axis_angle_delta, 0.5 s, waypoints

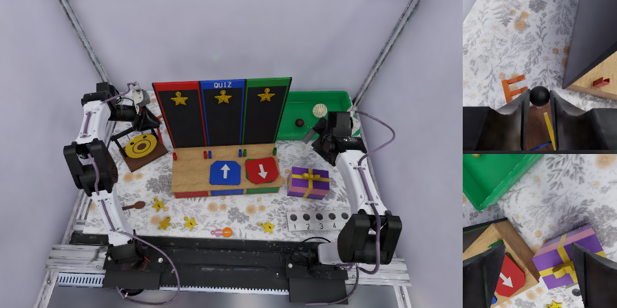R 368 -308 189, 61 -13 -78, -53 -80 -29, 85. L 467 283 178, 31 -85 -44, -94 -34 -1, 26. Camera -148 -20 999, 51 1 -86, 4 -100 1

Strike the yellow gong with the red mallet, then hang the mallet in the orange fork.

right position: 0.0 0.0 0.0; rotation: -0.52 -0.79 -0.33 0.1
left position: 0.1 -0.4 -0.1; rotation: -0.98 0.09 -0.16 2.4; gripper: 0.0
